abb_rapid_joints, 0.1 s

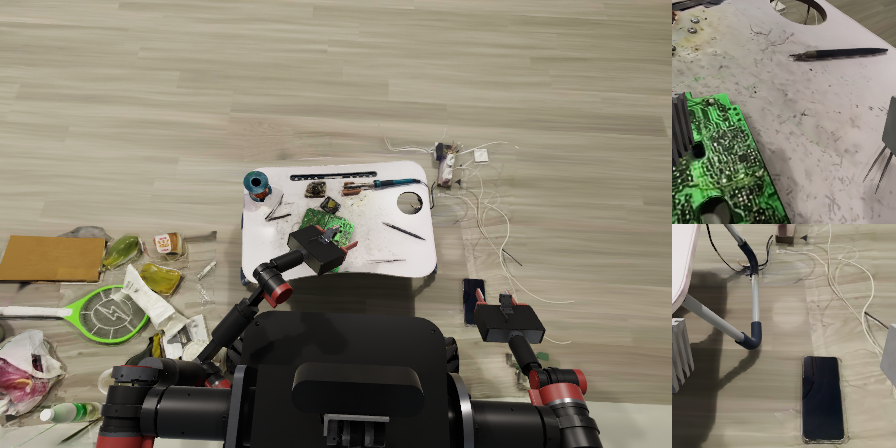R joints 65 -70 -71 -135 28 63 1, 307 -394 118, 77 2 -64, 1 -100 -2, 70. L joints -90 -98 133 -104 -7 50 -3, 467 12 83, 53 -69 -49, -67 -70 25, 70. Camera 40 34 1248, 37 0 -93, 4 -100 1
T_ROB_R: MoveAbsJ [65.3,-70.4,-71.3,-135.4,27.5,63.3,1.3], vmax, fine, tool0;
T_ROB_R: g_MoveTo 70.0;
T_ROB_L: MoveAbsJ [-90.3,-98.0,132.9,-103.9,-6.7,50.4,-3.1], vmax, fine, tool0;
T_ROB_L: g_MoveTo 70.0;

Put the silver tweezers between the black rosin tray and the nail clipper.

T_ROB_L: MoveAbsJ [-103.8,-100.8,140.4,-91.8,-18.6,55.6,3.2], vmax, fine, tool0;
